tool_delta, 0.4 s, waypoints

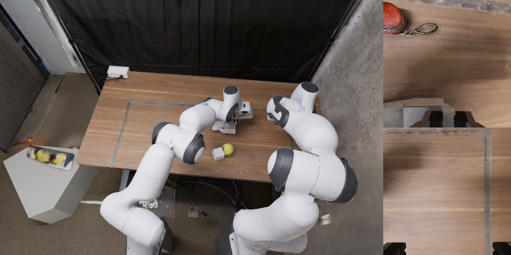R 482 988 609, 1 100 1, 100 -1 -8, 74. L 276 1163 735, 26 97 -3, 96 -26 -8, 8. Camera 1237, 1 86 51, 100 -1 0

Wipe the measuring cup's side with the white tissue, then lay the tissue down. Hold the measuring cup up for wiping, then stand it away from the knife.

R501498499500500500503 L502520536504500500492
